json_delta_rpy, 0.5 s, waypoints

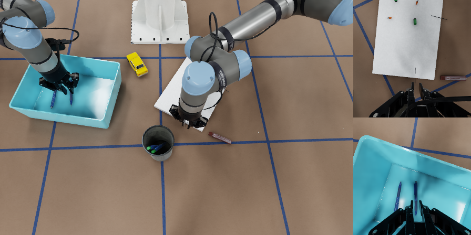R 378 -359 35, 0 0 -100, -14 99 0, 22. L 535 82 39, 0 0 -100, 47 88 0, 20. Camera 847 -9 802, -41 7 -91, 6 100 5

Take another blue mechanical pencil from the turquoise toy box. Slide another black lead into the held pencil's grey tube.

{"right": {"position": {"x": 0.9, "y": 0.6, "z": -18.0}, "rotation": {"roll": 0.0, "pitch": 0.0, "yaw": -0.1}}, "left": {"position": {"x": -5.2, "y": -1.3, "z": -19.9}, "rotation": {"roll": 0.0, "pitch": 0.1, "yaw": 0.0}}}
